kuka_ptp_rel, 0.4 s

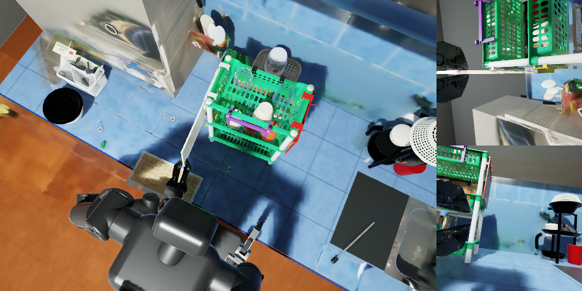R joints 52 -17 23 -110 -101 -35 52, 220 -239 148, 98 -10 14, 13 -13 -98, 20. L joints 15 38 -48 -105 149 38 -82, 288 155 294, 82 8 57, -10 99 0, 6. Camera 124 -81 1435, 24 12 -96, 46 -89 0

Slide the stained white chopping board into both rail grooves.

R: GRIP(21.5)
L: PTP_REL {A1 -1.59, A2 -0.40, A3 0.17, A4 0.91, A5 1.59, A6 0.30, A7 1.17}
L: GRIP(0.0)
